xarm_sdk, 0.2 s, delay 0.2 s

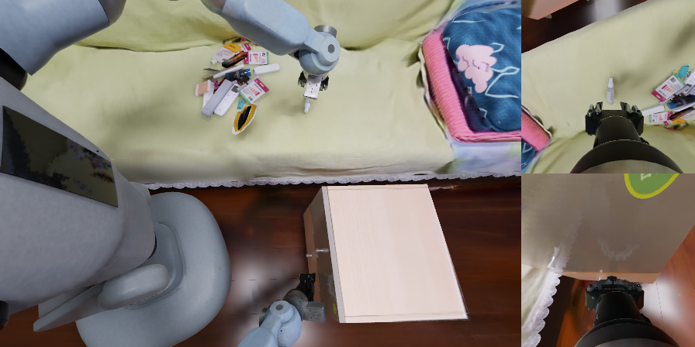R 459 -255 132, 58 21 -79, -22 -89 -40, 0. L 685 332 407, 30 39 -87, -80 61 -1, 55. Camera 276 -199 1082, 14 38 -91, 93 -37 -1
right.set_servo_cartesian([458.5, -254.7, 132.2, -152.9, -27.9, -27.4])
right.set_gripper_position(0)
left.set_servo_cartesian([685.5, 331.6, 406.8, -179.4, 29.6, -127.0])
left.set_gripper_position(452)

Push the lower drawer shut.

right.set_servo_cartesian([458.4, -254.6, 132.2, -152.9, -27.9, -27.4])
left.set_servo_cartesian([690.9, 338.5, 392.9, -179.8, 29.4, -127.3])
left.set_gripper_position(442)
